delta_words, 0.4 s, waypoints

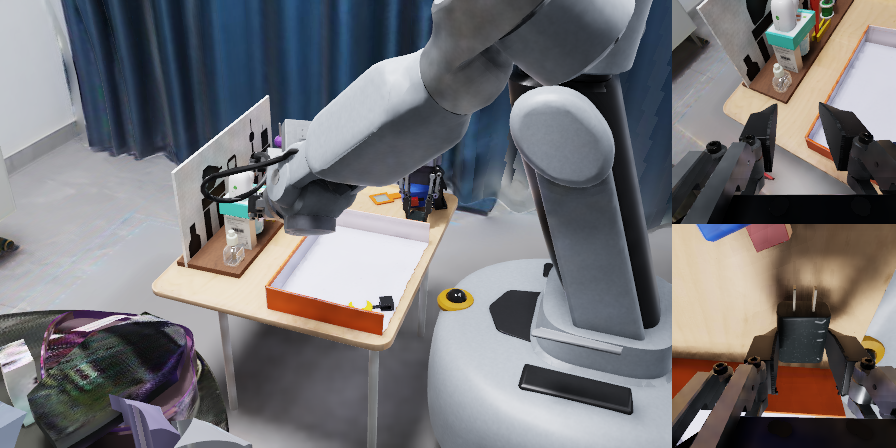R 159 739 1243, -7 97 -24, 96 0 -28, 34. L -109 543 933, -26 59 76, 96 18 20, 34. Camera 756, -1 51 86, 100 1 0

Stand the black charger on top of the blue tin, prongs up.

R left 21 up 60 away 11 tipaway 10 ccw 8 tipleft 5 close 10 L right 0 tipaway 0 open 1
